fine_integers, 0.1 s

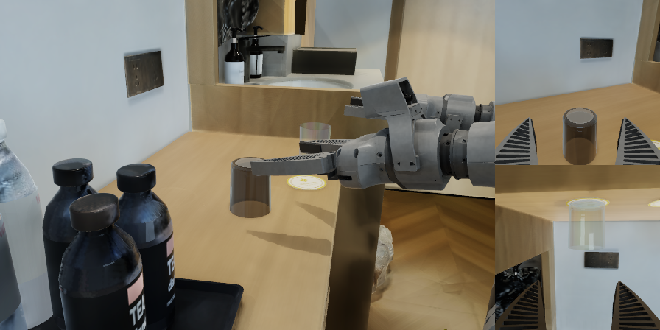R 413 -194 131, 97 25 4, -25 97 0, 101. L 393 157 112, 97 -9 -22, -9 -100 1, 119. Camera 93 707 316, 52 -79 -33, -83 -56 0
41333,-19449,13067,-1892,15246,2038,10118,39327,15750,11166,24066,-987,19256,11915

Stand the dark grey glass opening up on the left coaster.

41326,-19455,13061,-1899,15251,2029,10244,39682,15388,10894,23906,-1127,19440,11918
